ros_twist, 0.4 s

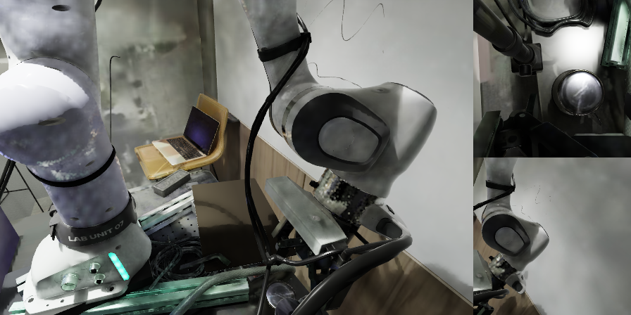R 269 -222 98, -42 3 -91, 9 100 -1, 89. Camera 76 -414 499, 39 78 -49, 90 -44 0

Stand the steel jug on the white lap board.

twist: {linear: {x: -0.003, y: 0.001, z: -0.066}, angular: {x: 0.00, y: 0.00, z: 0.00}}
gripper: {position: 0.089}
